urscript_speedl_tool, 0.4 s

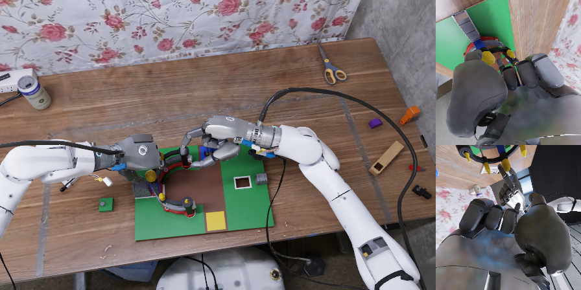R -68 758 349, -71 57 -40, 63 27 -73, 27, tips -67 -146 225, -64 -183 227, -24 -140 128, -9 -151 127, 10 -155 115. L -191 883 365, -16 97 20, 78 0 63, 40, tips -70 148 209, -69 198 210, -31 151 116, -11 156 108, 6 158 101. Camera 1037, 0 89 45, 100 0 0

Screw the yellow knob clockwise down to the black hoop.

speedl(in_tool([0.000, 0.000, 0.000, 0.00, 0.00, 0.00]), a=5) # right
rq_move(175) # right
set_thumb([0.000, 0.000, 0.000]) # right
set_index([0.000, 0.000, 0.000]) # right
set_middle([0.000, 0.000, 0.000]) # right
set_ring([0.000, 0.000, 0.000]) # right
set_little([0.000, 0.000, 0.000]) # right
speedl(in_tool([0.003, -0.003, -0.001, 0.33, 0.01, -1.27]), a=5) # left
rq_move(141) # left
set_thumb([0.000, 0.000, 0.000]) # left
set_index([0.000, 0.000, 0.000]) # left
set_middle([0.000, 0.000, 0.000]) # left
set_ring([0.000, 0.000, 0.000]) # left
set_little([0.000, 0.000, 0.000]) # left
